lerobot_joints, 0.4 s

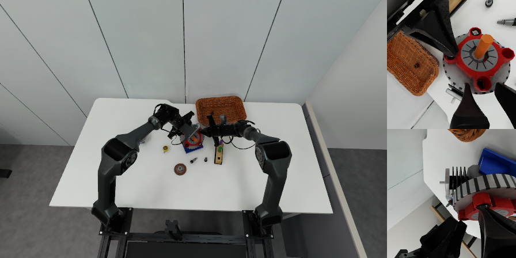R joints 12 116 -68 76 45 1, 410 -61 139, 28 78 -56, -64 -29 -72, 0. L joints -33 120 -98 -7 54 104, 405 20 159, 24 -28 -93, -65 66 -36, 40. Camera -117 -13 1014, 52 -1 -85, 2 -100 2
{"right_j1.pos": 12.0, "right_j2.pos": 116.1, "right_j3.pos": -68.5, "right_j4.pos": 76.1, "right_j5.pos": 44.8, "right_j6.pos": 0.6, "right_grip.pos": 0, "left_j1.pos": -33.1, "left_j2.pos": 119.5, "left_j3.pos": -98.1, "left_j4.pos": -6.6, "left_j5.pos": 54.2, "left_j6.pos": 104.0, "left_grip.pos": 40}

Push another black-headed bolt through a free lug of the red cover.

{"right_j1.pos": 20.4, "right_j2.pos": 100.2, "right_j3.pos": -51.4, "right_j4.pos": 68.6, "right_j5.pos": 17.7, "right_j6.pos": -6.2, "right_grip.pos": 15, "left_j1.pos": -36.7, "left_j2.pos": 105.8, "left_j3.pos": -74.7, "left_j4.pos": -3.6, "left_j5.pos": 36.0, "left_j6.pos": 71.6, "left_grip.pos": 40}
